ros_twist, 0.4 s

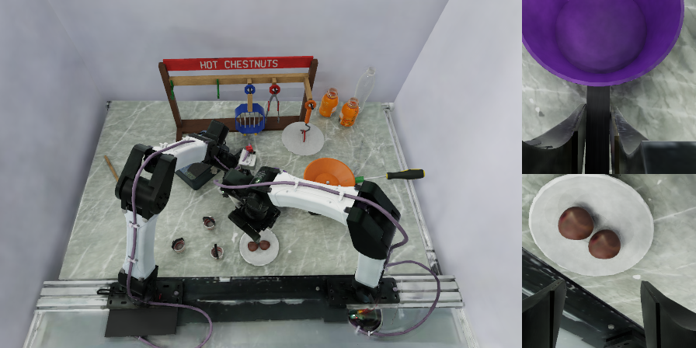R 155 -18 93, 5 9 -100, 75 -66 -2, 54. L 351 17 51, -15 -83 -54, -97 22 -6, 16. Camera -175 17 953, 52 -4 -85, -2 -100 3

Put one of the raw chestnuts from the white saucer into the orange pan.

right_twist: {linear: {x: -0.001, y: -0.001, z: 0.000}, angular: {x: -0.01, y: 0.00, z: 0.01}}
right_gripper: {position: 0.054}
left_twist: {linear: {x: 0.000, y: 0.001, z: 0.000}, angular: {x: 0.00, y: 0.01, z: 0.01}}
left_gripper: {position: 0.000}
